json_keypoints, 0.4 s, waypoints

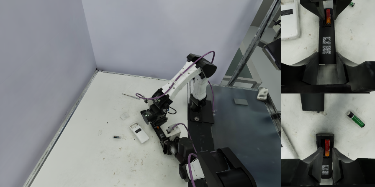R 229 -131 29, 15 -32 -93, -81 -58 7, 19. L 173 -43 19, 53 -76 -38, -82 -58 1, 40. Camera 234 381 826, 12 -67 -73, -98 -19 1
{"right": {"points": [211.1, -92.5, 141.2, 245.1, -119.7, 27.7, 213.5, -142.2, 30.3]}, "left": {"points": [109.3, 47.8, 64.4, 148.3, -60.4, 18.8, 197.4, -25.8, 18.2]}}

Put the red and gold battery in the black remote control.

{"right": {"points": [212.8, -97.8, 156.9, 248.8, -117.5, 42.1, 213.1, -143.2, 43.7]}, "left": {"points": [105.6, 58.9, 51.5, 152.8, -37.6, -5.7, 184.8, -14.1, -5.2]}}
